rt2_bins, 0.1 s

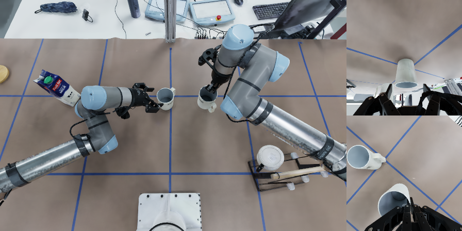R 561 -208 132, -1 -1 -100, 65 -76 0, 5. L 537 51 111, 35 -63 -69, 87 49 0, 88. Camera 192 -13 795, 35 -1 -94, -1 -100 1

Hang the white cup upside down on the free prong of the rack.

0 128 128 128 128 128 128 254 128 128 128 128 128 128 0
